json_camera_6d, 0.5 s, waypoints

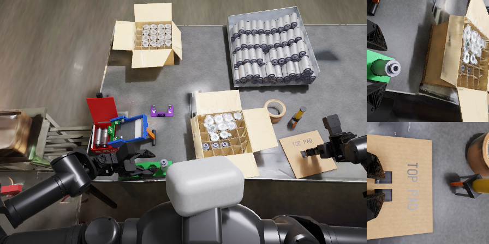R 562 127 1171, -7 14 99, 97 -23 10, 22. L -113 165 1079, 73 6 68, 33 84 -43, 49. Camera 1153, -1 -46 -89
{"right": {"position": [0.562, 0.127, 1.171], "rotation": [-0.237, -0.964, 0.120, 0.969, -0.225, 0.102], "gripper": 0.022}, "left": {"position": [-0.113, 0.165, 1.079], "rotation": [0.596, -0.542, -0.593, 0.334, 0.838, -0.430], "gripper": 0.049}}

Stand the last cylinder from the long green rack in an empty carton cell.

{"right": {"position": [0.562, 0.127, 1.171], "rotation": [-0.237, -0.964, 0.120, 0.969, -0.225, 0.102], "gripper": 0.021}, "left": {"position": [-0.079, 0.170, 1.106], "rotation": [0.597, -0.546, -0.587, 0.337, 0.835, -0.434], "gripper": 0.009}}
